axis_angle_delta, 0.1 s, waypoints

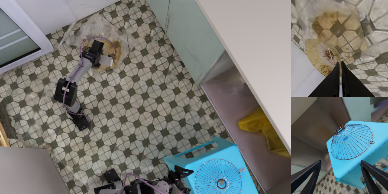R 337 -358 528, 87 -34 -36, -49 -69 -53, 89. L 274 464 93, 18 26 -95, -65 -69 -31, 3. Camera 232 -166 2000, 8 15 -99, 86 -50 0

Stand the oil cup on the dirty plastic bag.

right position: 0.0 0.0 0.1; rotation: 0.68 0.70 0.22 0.2; gripper: 9.0
left position: 2.1 2.6 -0.7; rotation: 0.21 -0.91 -0.36 5.1; gripper: 0.0
